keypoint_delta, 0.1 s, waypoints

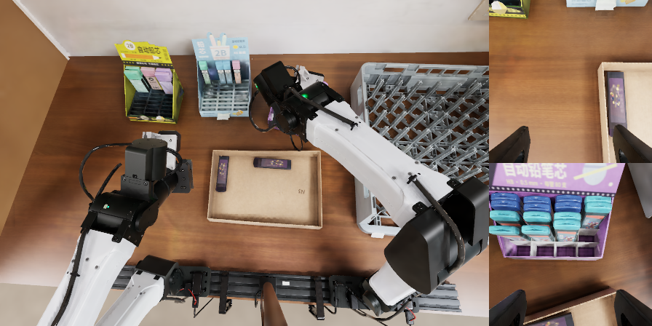R 97 566 349, 23 82 53, 94 -3 -35, 61. L -202 576 229, 2 77 64, 100 1 -3, 53. Camera 750, -7 93 37, 100 7 0

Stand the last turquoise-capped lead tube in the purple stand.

done
